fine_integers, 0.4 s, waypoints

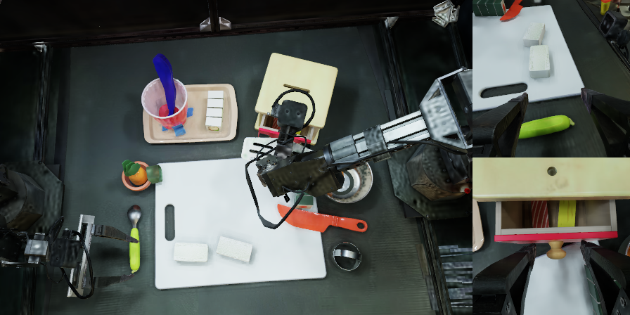R 76 -132 76, 56 -21 -80, -33 -94 1, 48. L -138 200 68, -12 -93 -36, -99 13 1, 60. Camera -206 -20 882, 31 -1 -95, -7 -100 -1
7578,-13193,7625,28330,-4801,9409,4846,-13838,20035,6797,13630,-15410,9249,6043

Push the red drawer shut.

10490,-14223,6911,27511,-4749,10962,4916,-13817,20021,6799,13627,-15423,9248,6112
